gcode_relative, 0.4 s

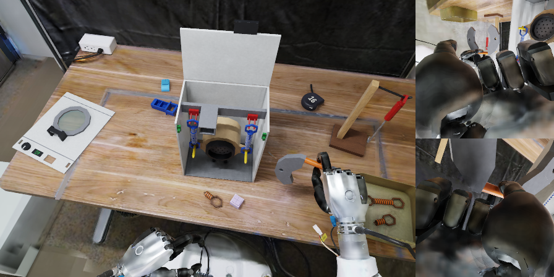R 416 -234 237, 83 30 -47, -53 17 -83, 12, tips 7 -146 239, 7 -166 238, 13 -140 144, 30 -147 140, 45 -146 123. L 178 29 172, 25 -85 -46, 87 -2 50, 36, tips -42 136 239, -41 180 239, -17 145 148, 0 152 138, 18 158 127. Camera 38 -11 887, 54 7 -84, 14 -99 0

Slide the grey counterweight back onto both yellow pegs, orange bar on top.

T1 G91 G1 X-44.9 Y79.4 Z-17.0 A2.7 B1.3 C6.2 S0.0
T2 G91 G1 X0.0 Y0.0 Z0.0 A0.0 B0.0 C0.0 S38.4
